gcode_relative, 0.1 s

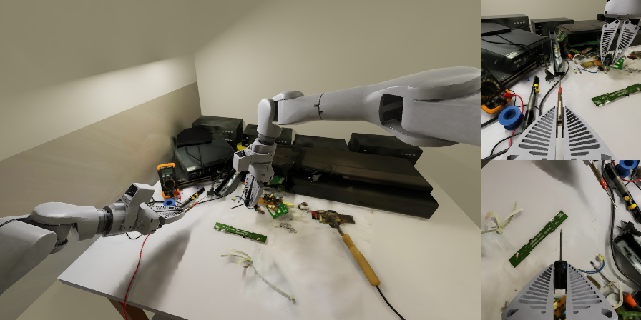R 402 -5 74, -10 19 -98, 89 46 0, 21. L 350 236 71, 64 -50 -59, -62 -78 -1, 9. Base. Camera -115 28 586, 84 0 -54, 0 -100 0

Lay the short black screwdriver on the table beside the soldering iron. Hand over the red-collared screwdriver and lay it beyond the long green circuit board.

T1 G91 G1 X-4.7 Y-1.8 Z0.5 A0.4 B0.0 C-1.2 S0.0
T2 G91 G1 X0.0 Y0.0 Z0.0 A0.0 B0.0 C0.0 S0.0
